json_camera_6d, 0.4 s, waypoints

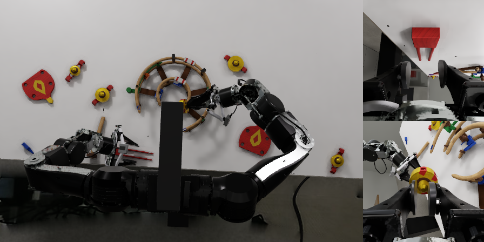R 30 -52 1414, -86 28 44, 36 -30 88, 16. L -159 112 1530, 78 23 58, 16 -97 16, 49. Camera 1560, 0 -15 -99
{"right": {"position": [0.030, -0.052, 1.414], "rotation": [-0.377, -0.912, -0.162, 0.356, -0.304, 0.884], "gripper": 0.016}, "left": {"position": [-0.159, 0.112, 1.530], "rotation": [-0.605, 0.027, 0.796, 0.164, -0.974, 0.158], "gripper": 0.049}}

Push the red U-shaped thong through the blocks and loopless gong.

{"right": {"position": [0.030, -0.052, 1.414], "rotation": [-0.376, -0.912, -0.161, 0.358, -0.304, 0.883], "gripper": 0.000}, "left": {"position": [-0.151, 0.117, 1.555], "rotation": [-0.589, 0.026, 0.808, 0.165, -0.975, 0.151], "gripper": 0.050}}
